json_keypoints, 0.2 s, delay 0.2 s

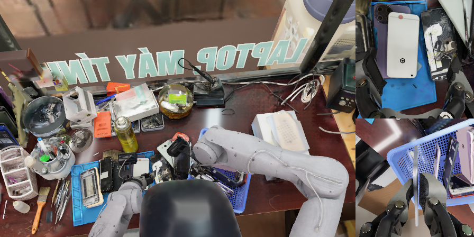R 394 -83 198, -1 13 -99, 76 -64 -9, 7. L 427 127 90, 62 -14 -77, 2 -98 20, 93. Camera 33 13 1332, 45 -3 -89, -5 -100 0
{"right": {"points": [395.1, -97.9, 316.7, 383.3, -73.9, 198.9, 404.2, -91.4, 196.5]}, "left": {"points": [353.5, 144.8, 183.0, 428.6, 72.3, 101.4, 426.3, 182.5, 79.0]}}

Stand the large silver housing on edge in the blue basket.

{"right": {"points": [377.1, -117.2, 279.5, 371.0, -108.0, 159.6, 386.9, -120.2, 159.5]}, "left": {"points": [368.9, 145.4, 165.8, 434.4, 81.1, 69.2, 438.2, 196.9, 64.3]}}
